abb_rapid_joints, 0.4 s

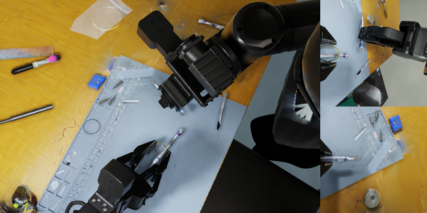R joints -5 -29 42 -109 -101 29 -79, 329 -93 41, 24 4 -97, -25 -96 -10, 9. L joints -33 37 -93 -65 36 -34 -36, 293 11 27, -8 -93 -35, -100 9 0, 28. Camera 155 207 961, 19 -28 -94, -83 -56 0
T_ROB_R: MoveAbsJ [-4.7,-29.3,42.2,-108.8,-101.1,29.0,-78.7], vmax, fine, tool0;
T_ROB_R: g_MoveTo 8.8;
T_ROB_L: MoveAbsJ [-32.7,36.6,-93.3,-64.7,35.7,-33.9,-35.5], vmax, fine, tool0;
T_ROB_L: g_MoveTo 27.7;

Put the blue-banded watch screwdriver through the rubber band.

T_ROB_R: MoveAbsJ [-18.0,-36.2,50.6,-106.7,-101.4,56.8,-63.8], vmax, fine, tool0;
T_ROB_R: g_MoveTo 0.0;
T_ROB_L: g_MoveTo 17.2;
